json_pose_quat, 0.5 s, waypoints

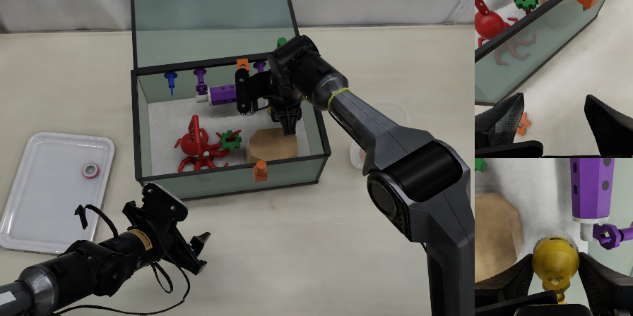R 448 -82 106, 24 -1 -97, 97 5 24, 52. L 203 100 113, 47 -42 -78, -65 -76 2, 73. Camera 3 4 852, 40 1 -92, -2 -100 -1
{"right": {"position": [0.448, -0.082, 0.106], "rotation": [0.091, 0.685, 0.719, 0.078], "gripper": 0.052}, "left": {"position": [0.203, 0.100, 0.113], "rotation": [0.123, 0.887, -0.323, 0.307], "gripper": 0.073}}

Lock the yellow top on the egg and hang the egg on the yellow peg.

{"right": {"position": [0.451, -0.084, 0.105], "rotation": [0.096, 0.671, 0.732, 0.071], "gripper": 0.011}, "left": {"position": [0.203, 0.106, 0.106], "rotation": [0.087, 0.857, -0.412, 0.296], "gripper": 0.072}}
